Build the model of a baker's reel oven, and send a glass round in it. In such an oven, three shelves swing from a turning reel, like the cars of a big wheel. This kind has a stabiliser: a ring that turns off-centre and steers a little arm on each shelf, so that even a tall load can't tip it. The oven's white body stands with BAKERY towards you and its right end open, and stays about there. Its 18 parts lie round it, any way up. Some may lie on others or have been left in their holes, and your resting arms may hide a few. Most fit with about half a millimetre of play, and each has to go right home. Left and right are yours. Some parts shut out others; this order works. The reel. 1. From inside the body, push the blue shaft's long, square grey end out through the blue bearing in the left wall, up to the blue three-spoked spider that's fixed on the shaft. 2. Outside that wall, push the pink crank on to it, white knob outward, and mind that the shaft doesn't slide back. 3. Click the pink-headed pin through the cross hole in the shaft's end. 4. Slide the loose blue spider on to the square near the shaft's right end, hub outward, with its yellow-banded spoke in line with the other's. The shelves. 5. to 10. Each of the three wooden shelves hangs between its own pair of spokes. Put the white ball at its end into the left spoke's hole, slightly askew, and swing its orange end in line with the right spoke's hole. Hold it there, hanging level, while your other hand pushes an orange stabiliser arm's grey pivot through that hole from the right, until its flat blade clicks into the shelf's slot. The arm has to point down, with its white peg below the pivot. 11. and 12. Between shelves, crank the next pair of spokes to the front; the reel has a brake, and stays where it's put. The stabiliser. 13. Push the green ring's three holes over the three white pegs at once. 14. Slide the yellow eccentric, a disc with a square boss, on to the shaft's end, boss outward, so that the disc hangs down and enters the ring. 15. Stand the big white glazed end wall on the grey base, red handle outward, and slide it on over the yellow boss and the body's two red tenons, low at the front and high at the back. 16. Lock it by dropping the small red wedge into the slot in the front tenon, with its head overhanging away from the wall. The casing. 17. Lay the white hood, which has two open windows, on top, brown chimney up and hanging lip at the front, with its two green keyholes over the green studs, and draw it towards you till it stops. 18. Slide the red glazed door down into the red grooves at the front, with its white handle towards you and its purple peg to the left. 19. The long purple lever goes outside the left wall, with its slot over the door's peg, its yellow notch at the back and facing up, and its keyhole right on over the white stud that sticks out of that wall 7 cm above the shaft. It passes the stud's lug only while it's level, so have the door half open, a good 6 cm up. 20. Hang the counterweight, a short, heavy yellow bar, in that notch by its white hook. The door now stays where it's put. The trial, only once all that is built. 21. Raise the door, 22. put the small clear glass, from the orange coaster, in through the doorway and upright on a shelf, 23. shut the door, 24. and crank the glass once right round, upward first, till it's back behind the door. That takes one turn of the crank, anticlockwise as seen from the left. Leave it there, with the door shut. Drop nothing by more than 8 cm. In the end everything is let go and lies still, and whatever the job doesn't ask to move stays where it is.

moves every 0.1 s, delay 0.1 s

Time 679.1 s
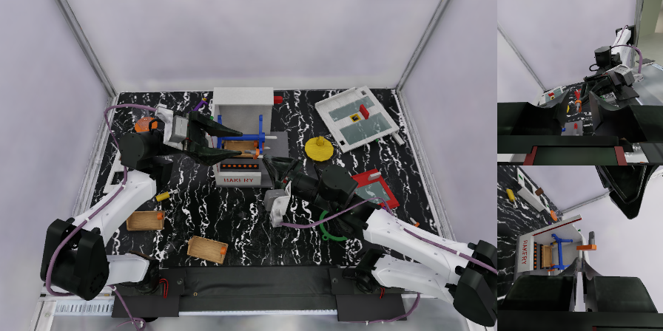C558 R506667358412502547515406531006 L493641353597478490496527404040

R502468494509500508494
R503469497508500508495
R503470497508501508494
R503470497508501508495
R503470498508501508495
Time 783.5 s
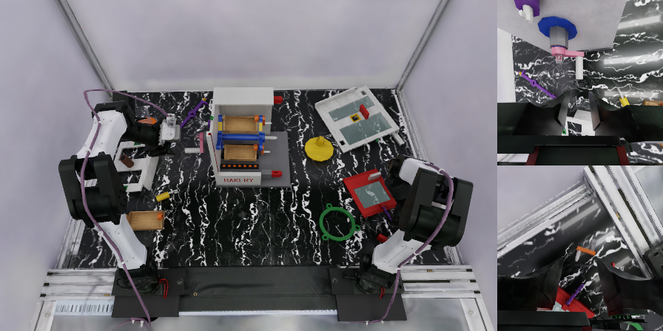C558 R621731337559570458447494416065 L440704394571568517498526403039

R503509493
R502510491498501501500
R502510490498502501500
R502509492
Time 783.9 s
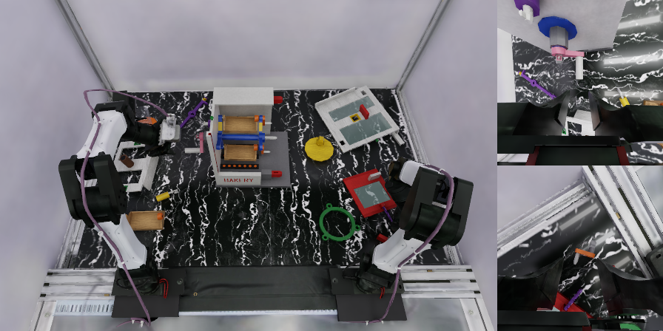C558 R622733336558570458446494416065 L440704394571568517498526403039

R502507493
R502505495
R502504496
R502503496
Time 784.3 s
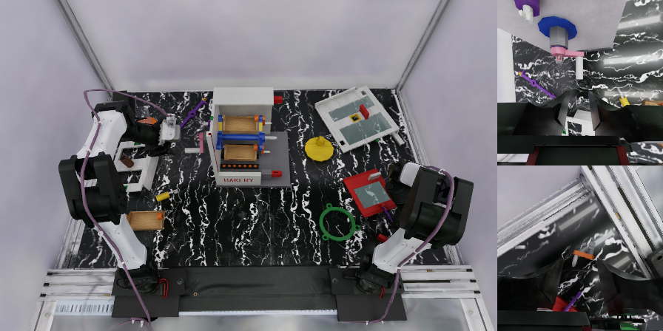C558 R622735335558570457446493416065 L440704394571568517498526403039

R501503495
R501503496
R500502497
hold
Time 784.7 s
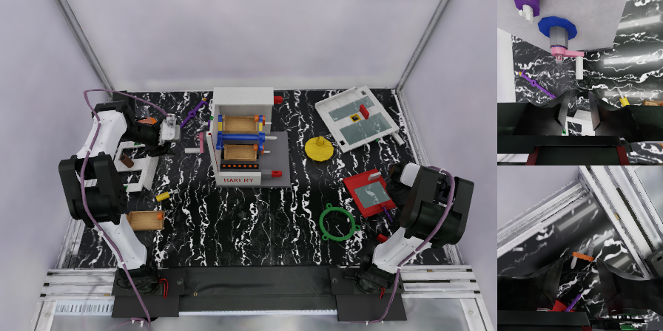C558 R622735334557569456445493417065 L440704394571568517498526403039

hold
hold
R500500500500500500460
R500500500500500500460
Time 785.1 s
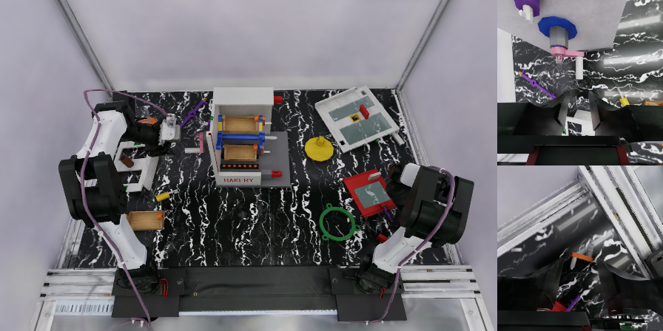C558 R622735334557569456445492417060 L440704394571568517498526403039

R500500500500500500460
R500500500500500500460
R500500500499500500460
R500500500499500500460
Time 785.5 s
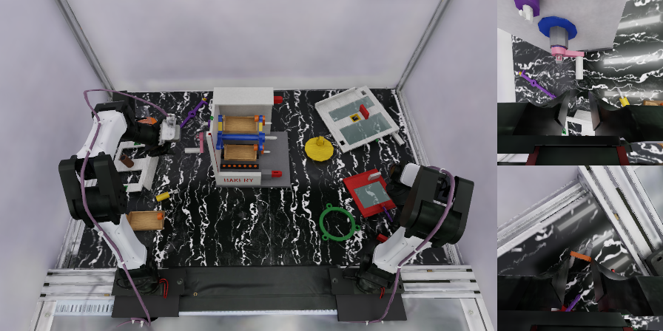C558 R622735334557569456445492417041 L440704394571568517498526403039

hold
hold
hold
hold
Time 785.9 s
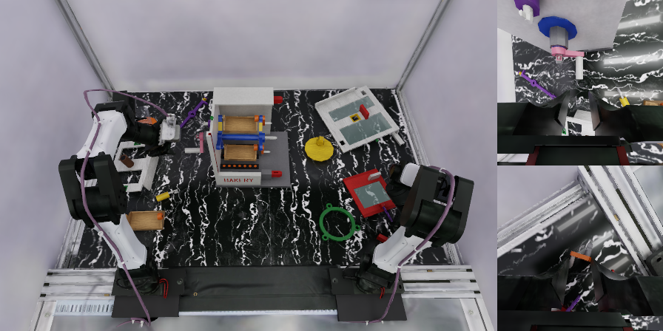C558 R622736334558569455445492417041 L440704394571568517498526403039

R497485497497498503490
R494471492494496506490
R493472506497489508490
R493477523503483508490
R491486534507478508490
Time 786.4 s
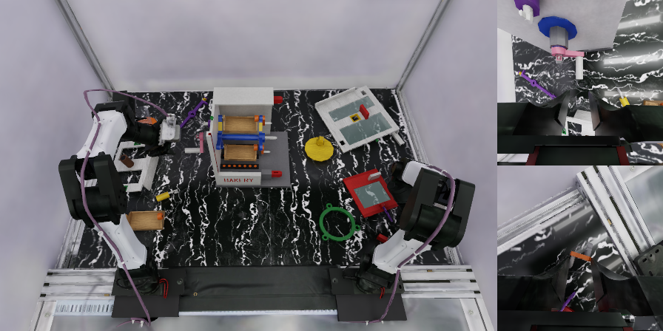C558 R622731333557568455449487415041 L440704394571568517498526403039

R487493540508474510490
R485493545510472509490
R484491546510472509490
R482489545510471508490
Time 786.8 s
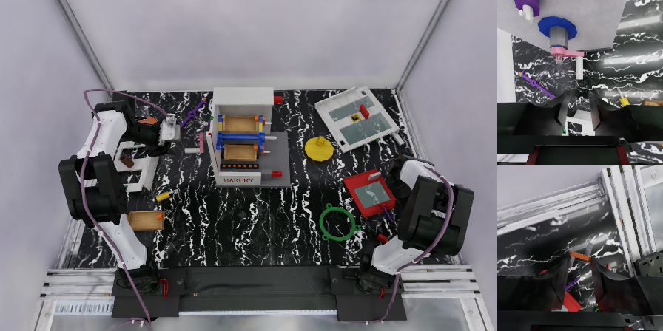C558 R619729340561573469470485406041 L440704394571568517498526403039

R480488544510471507490
R480487544510470506490
R479486544510470506490
R478485542510470505490
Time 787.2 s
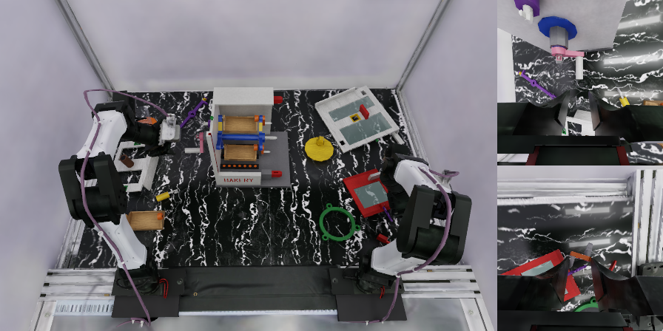C558 R615727348562577487496487401041 L440704394571568517498526403039

R477484542510470505490
R476482541510470504490
R475482541510469503490
R474481541510469502490
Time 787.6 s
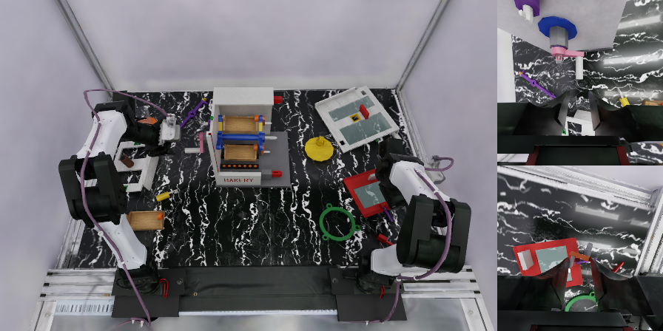C558 R610724356560579505521490403041 L440704394571568517498526403039

R473480541511469502490
R473480541511469502490
R472480541512468501490
R470482541512468501490
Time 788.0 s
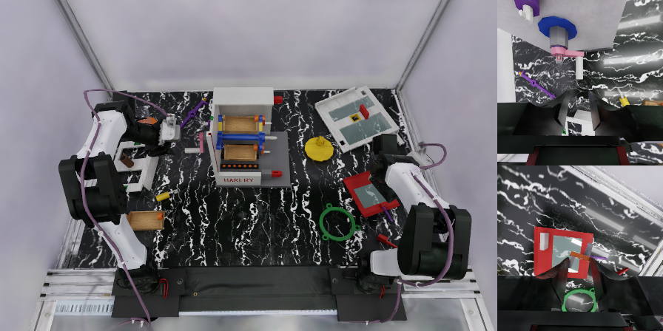C558 R604721363556580522546492412041 L440704394571568517498526403039

R468483541511467500490
R467486539511467500490
R466488538510467500490
R465491537510467500490
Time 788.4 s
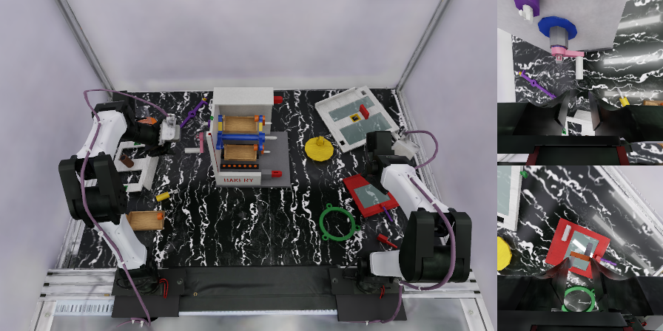C558 R598719371549578539568494427041 L440704394571568517498526403039

R463491538510467500490
R462495538510467500490
R461499537509467500490
R461503535508467499490
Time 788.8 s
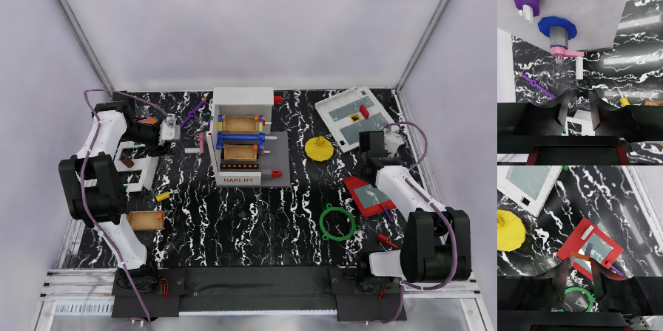C558 R590719377538577552585493447041 L440704394571568517498526403039

R460505533508467499490
R459504531508468499490
R459503530509468499490
R460503528508470499490
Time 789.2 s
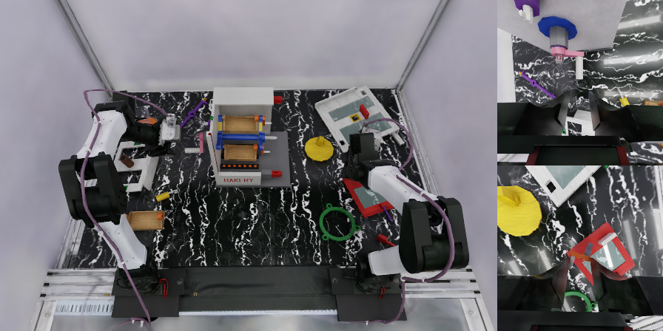C558 R582724381526577558595490471041 L440704394571568517498526403039

R460504525508471499490
R468499522508478501490
R469498519509479502490
R471497518509481502490
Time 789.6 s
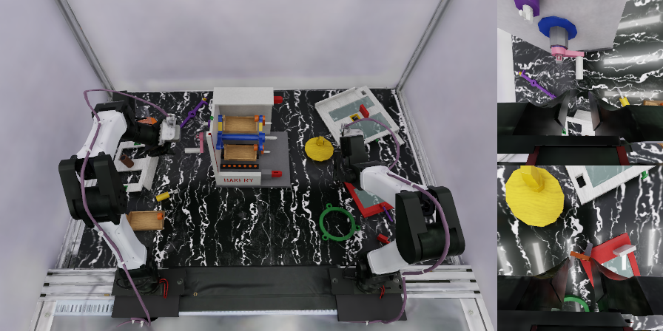C558 R576728384516577561599486492041 L440704394571568517498526403039

R470498517509481502490
R472497516508484503490
R475495515508485503490
R476493515508487503490
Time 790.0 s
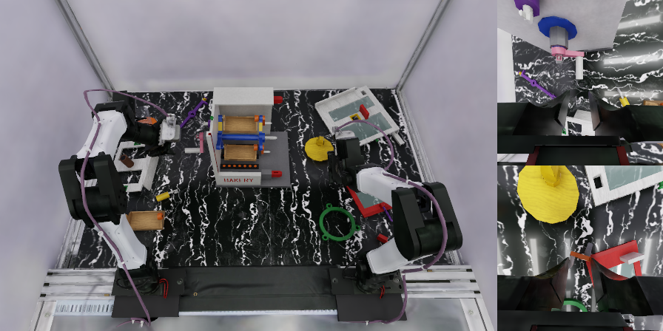C558 R572731384511577563599484503041 L440704394571568517498526403039

R476494514508487503490
R475496513507486503490
R475497512507487504490
R476496512507487504490
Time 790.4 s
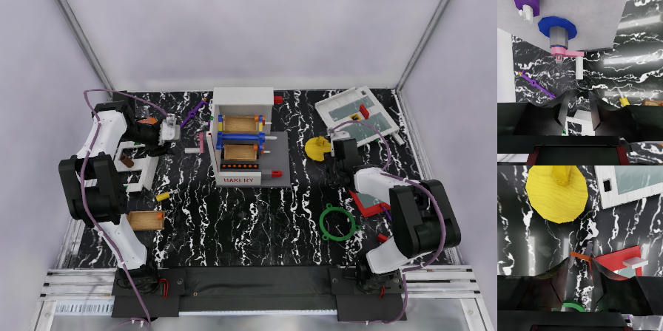C558 R570732385507577563598483510041 L440704394571568517498526403039

R478494512508489505490
R480492513508491505490
R482490513508492505490
R482490513508493505490
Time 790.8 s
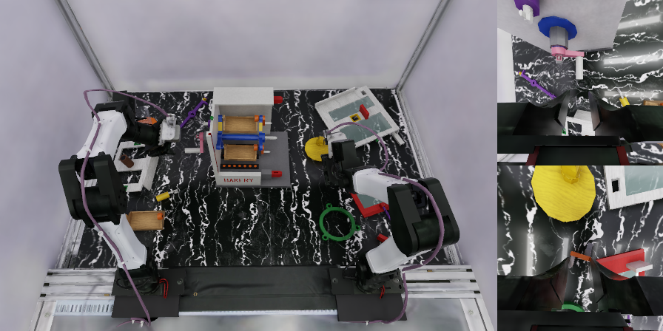C558 R569733385505577563597482514041 L440704394571568517498526403039

R482489512508493505490
R482489512508494505490
R485490511507494505490
R490491510506496504490
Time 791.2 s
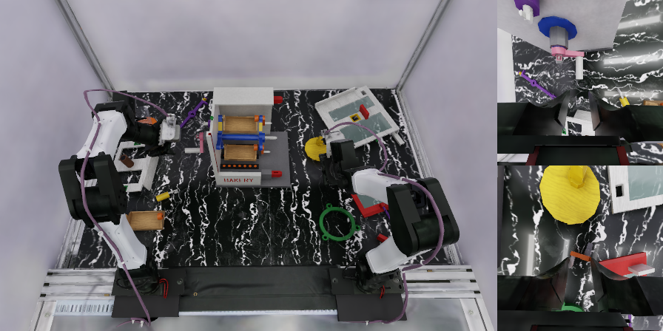C558 R566733386502576565597484517041 L440704394571568517498526403039

R495493508504498503490
R498494505503500501490
R500496502
R502498501
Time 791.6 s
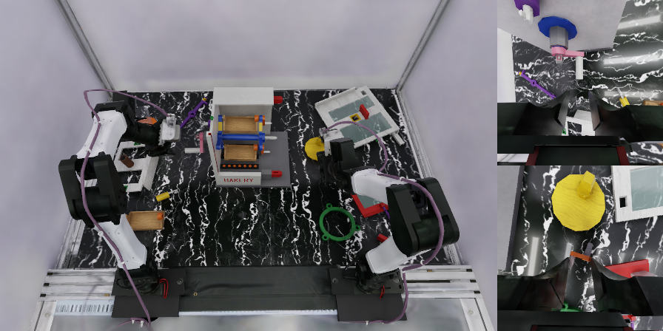C558 R564732388497573568597486520041 L440704394571568517498526403039

R502498500
R502498500
R502498500
R502498500
R502499500
R502499500
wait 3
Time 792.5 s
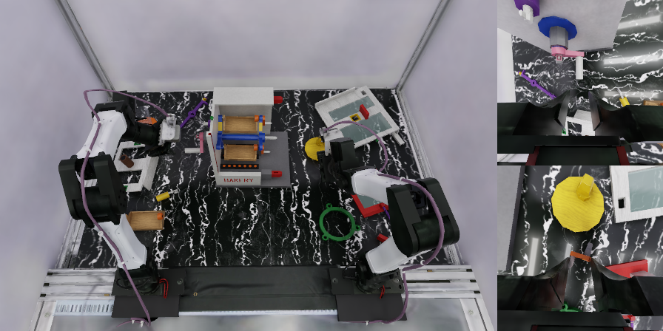C558 R564731388497573568597486519041 L440704394571568517498526403039

hold
R500504500
R500507501
R499510502501501500490
R499512502
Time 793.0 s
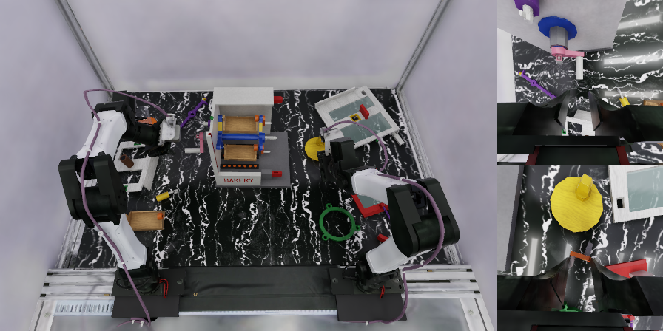C558 R564731388498573569597485519041 L440704394571568517498526403039

R499515500
R499517498498500500490
R499516498
R498513498
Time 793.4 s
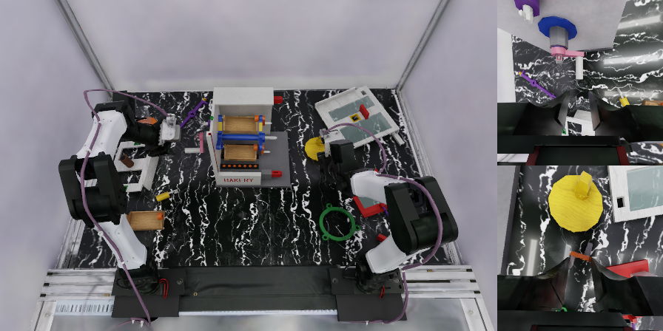C558 R565733388499572570597484518041 L440704394571568517498526403039

R498511499
R498510499
R498509499
R498510499
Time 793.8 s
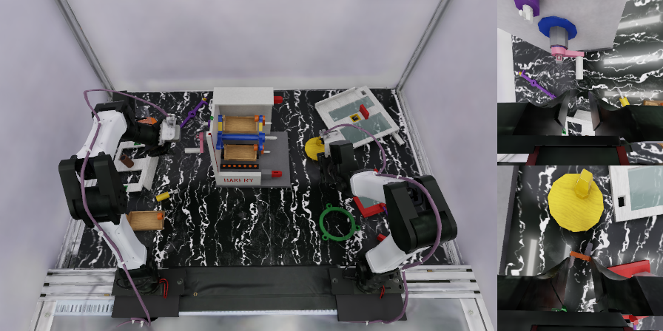C558 R565733388499572570597484518041 L440704394571568517498526403039

R498510498
R498509498
R499505498
hold
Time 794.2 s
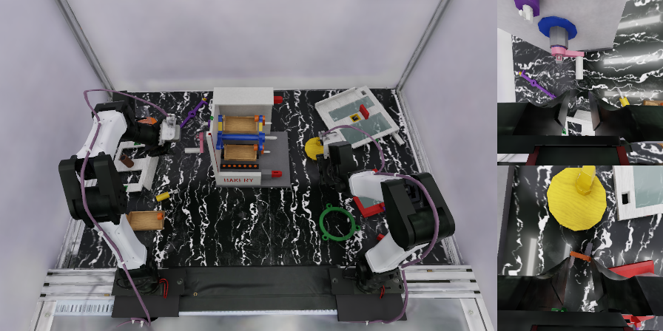C558 R564735388499573569597484518041 L440704394571568517498526403039

hold
hold
R500501499499500500514
R500501499499500500512
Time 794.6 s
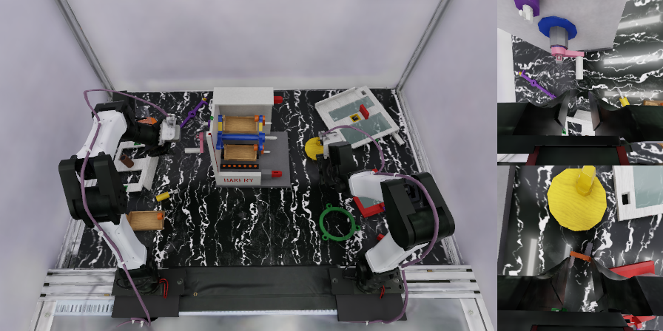C558 R564735388499572569597485518041 L440704394571568517498526403039

R500501499499500500512
hold
hold
hold
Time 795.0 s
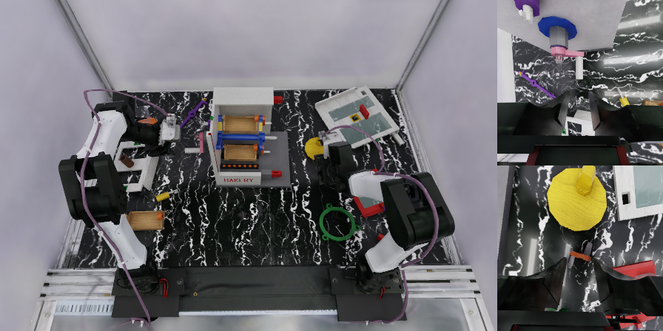C558 R564736388499572569597485518052 L440704394571568517498526403039

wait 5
R500493500505505502511
R501484500510510504511
R502478502516514506509
R503472504521517507500
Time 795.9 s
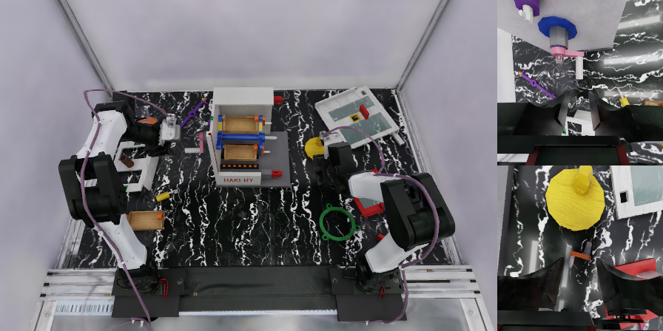C558 R564735387501571570598486514063 L440704394571568517498526403039

R504466512525519508500
R505462518528520509500
R505461519530519510500
R506463517530519510500
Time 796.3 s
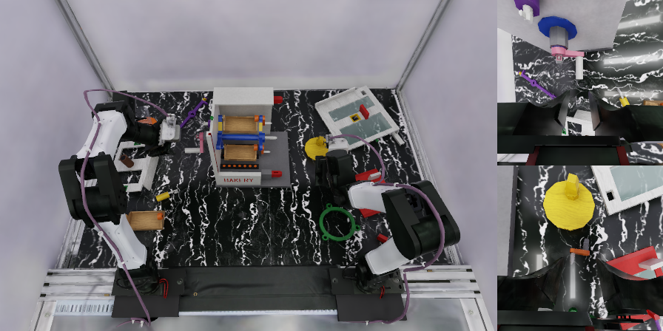C558 R564732386507561579600491498063 L440704394571568517498526403039

R504473511523514507500
R502480508516509505500
R501487505511506502500
R502493502507504501500
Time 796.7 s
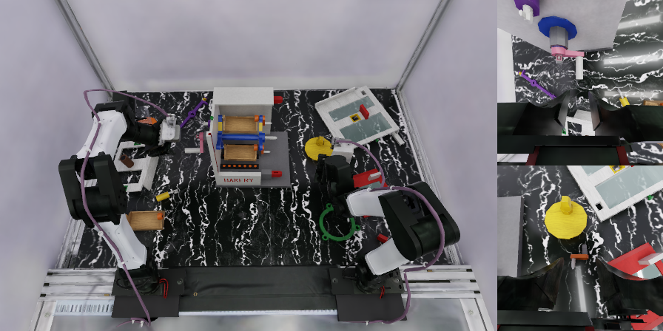C558 R565729388513550586599497487063 L440704394571568517498526403039

R501497499505503500500
R502499498503502500500
R501500498503501499500
R501500499
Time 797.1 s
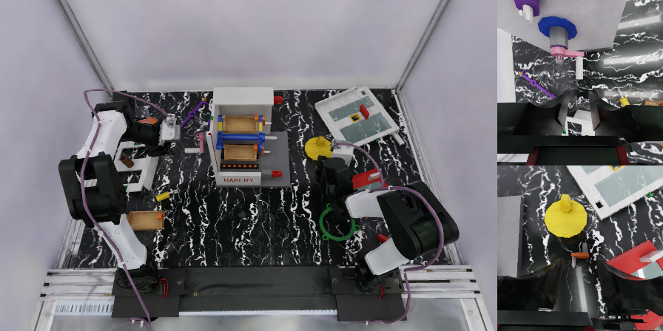C558 R564730387514549586599497486063 L440704394571568517498526403039

R501499499503501499500
R502496501503502499500
R502493503504502500500
R502492504504502500500
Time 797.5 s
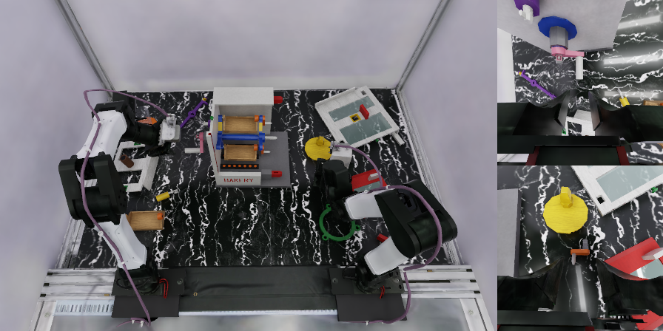C558 R564732385513551585599496487063 L440704394571568517498526403039

R502492504504502500500
R502492504504502500500
R502493504504502500500
R501493503504501500500
R500494503503501500500
R500496501
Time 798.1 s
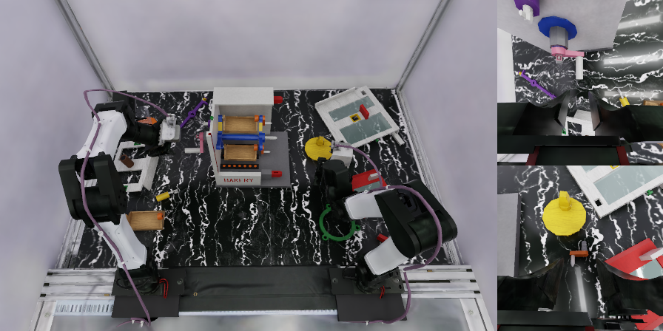C558 R564731386515548586599496485063 L440704394571568517498526403039

hold
hold
hold
R500503504502499501500
R499505507503499501500
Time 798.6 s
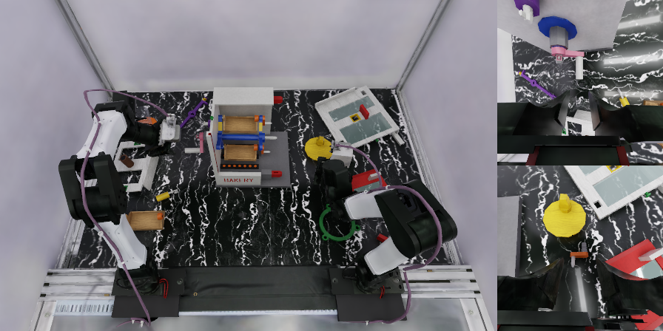C558 R564730386515547587599496485063 L440704394571568517498526403039

R499508509503499501500
R499511509502498501500
R501511507500499500500
R501510505
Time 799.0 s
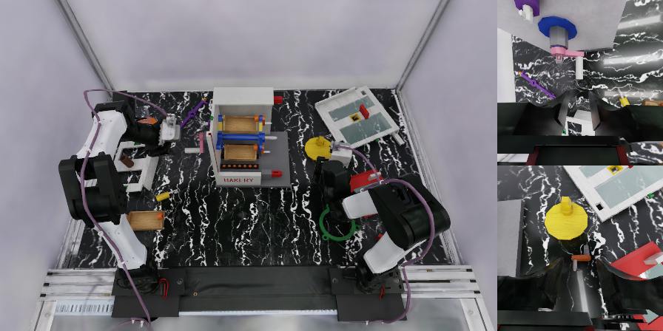C558 R564732388515545588599498485063 L440704394571568517498526403039

R502512503498498499500
R503513503497499499500
R503511502497499499500
R502508501497498499500
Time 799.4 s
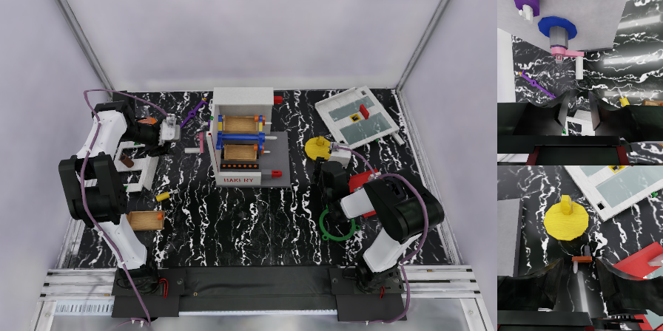C558 R564733389515545588599498484063 L440704394571568517498526403039

R502505502
R502505502
R502505502
R500505502
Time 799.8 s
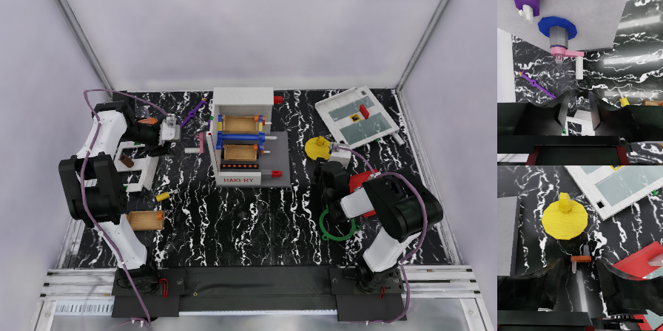C558 R564734389515545588599498484063 L440704394571568517498526403039

R499504501
R498501502
R499498502
R499498502
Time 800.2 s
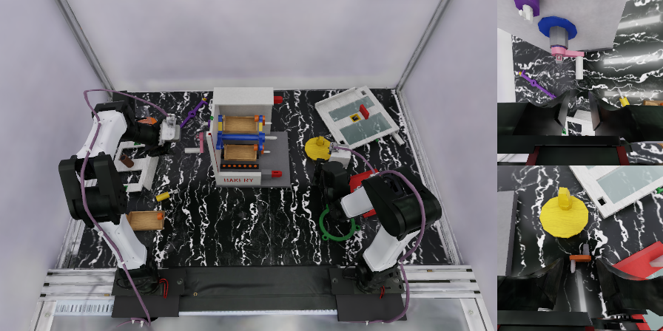C558 R564736389514547587599497486063 L440704394571568517498526403039

R499498502
R499498502
R499498502
R499498502
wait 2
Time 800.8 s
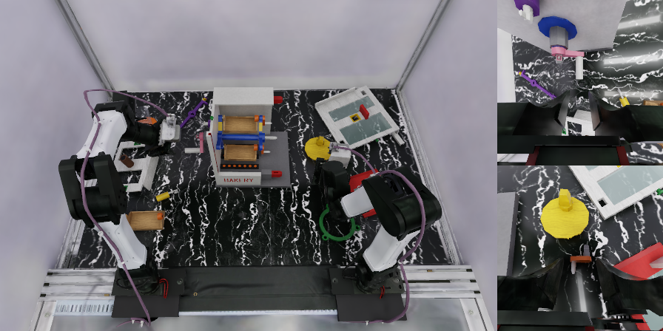C558 R564735389513546588599497486063 L440704394571568517498526403039

hold
R500500499500501500460
R500500499500501500460
R501501499500501500460
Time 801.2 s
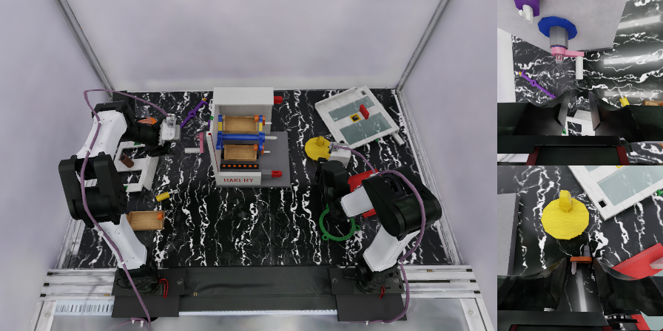C558 R564735390513546588599497486047 L440704394571568517498526403039

R502501499500501500461
R502501499500501500461
R501501499500501500461
hold
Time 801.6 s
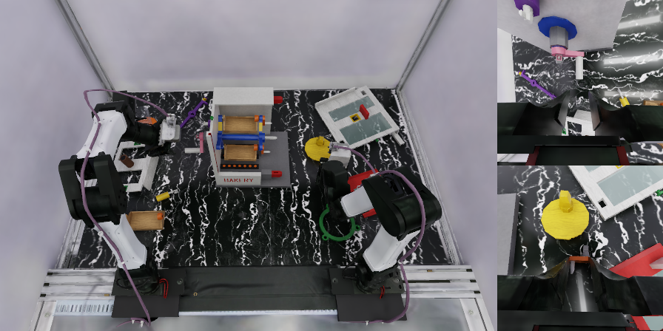C558 R564735390513546588599497486040 L440704394571568517498526403039

hold
hold
hold
hold
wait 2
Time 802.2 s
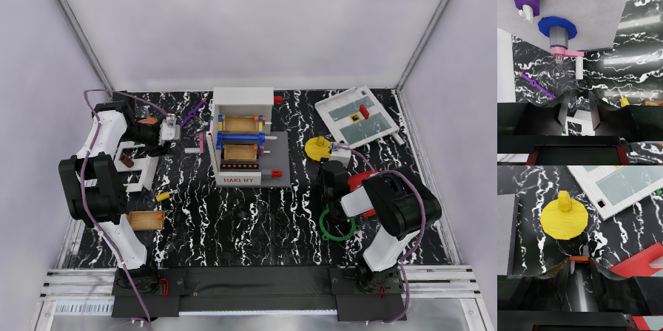C558 R564735390514546588599497485040 L440704394571568517498526403039

R499497496497498498490 L490504489498499506491
R499494493494495496490 L480509479497498511491
R498492491492494495490 L474512471495498515493
R495485495494489493490 L469511465495498518500
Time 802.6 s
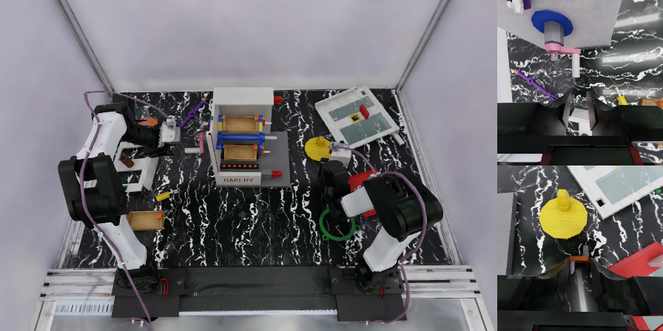C558 R565735389515548587599496486040 L438706392569571516498524403030

R490479501498484493490 L468509463496498519500
R490483503499485494490 L475508470496499515500
R486478508503481493490 L476508468496499514500
R485472514507478492490 L476508469496499513500
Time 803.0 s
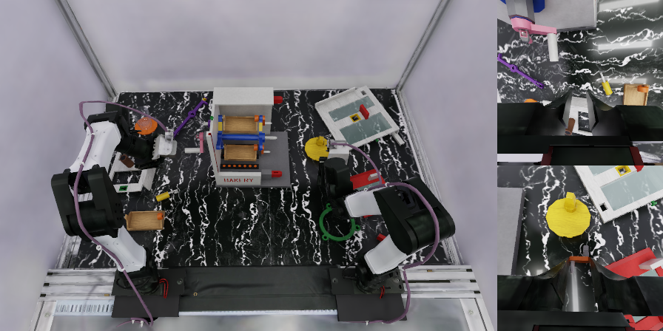C558 R564731388509549587599490495040 L431708382558580514497519402030

R487468515509477491490 L475511459494499514500
R488464516512477492490 L474510455494499515500
R489464515512480493490 L477508459495499514500
R489466514512481493490 L479510458494499513500
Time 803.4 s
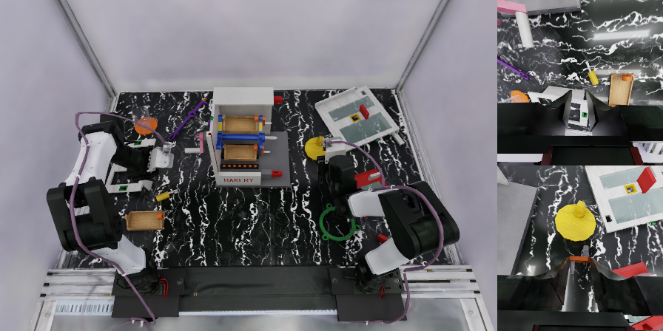C558 R562727390499546589598482510040 L425711371549586512498515401030

R490469512512482493490 L479511457494499512500
R491472511511485494490 L482511460494499511500
R490473511511485494490 L482512458493499511500
R488474510511484494490 L483512457493500511500
